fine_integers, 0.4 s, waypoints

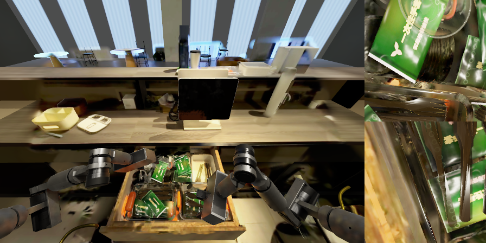R 359 -86 27, 9 24 -97, 95 -33 0, 72. L 525 161 63, 46 -24 -86, 16 -93 34, 72. Base. Head 0 38. Camera 169 -1 605, 79 0 -61, 0 -100 0
35867,-8578,2704,-24234,-17282,-3215,7200,52534,16138,6290,27445,3450,6313,7187,0,0,0,-1,6604

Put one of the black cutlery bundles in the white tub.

35868,-8582,2703,-24252,-17277,-3209,7137,52549,16132,6280,27443,3453,6314,7183,1934,242,7,0,6593
